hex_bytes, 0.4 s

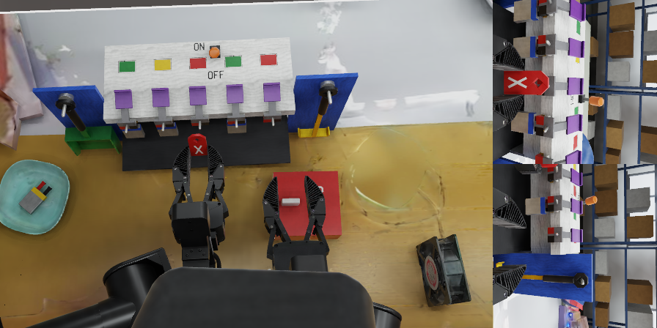R 74 893 217, -5 21 98, 100 1 5, 45. L -81 908 272, -5 31 95, 100 -2 6, 29. Camera 1104, 0 96 27, 100 0 0

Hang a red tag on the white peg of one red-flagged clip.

80080080080080080091284C8268057EB874830FFF
